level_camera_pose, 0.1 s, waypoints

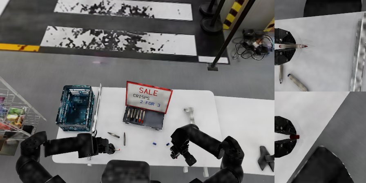R 278 1327 238, 6 99 -12, -84 -1 -55, 10. L -148 1334 275, 35 94 2, -7 0 100, 9. Camera 1380, 1 88 48, 100 -2 0
R569832310506599488416499445010 L463834319535594502493500600009

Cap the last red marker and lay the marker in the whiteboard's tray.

R564827310495599490403493475000 L466826321540591512473498596000
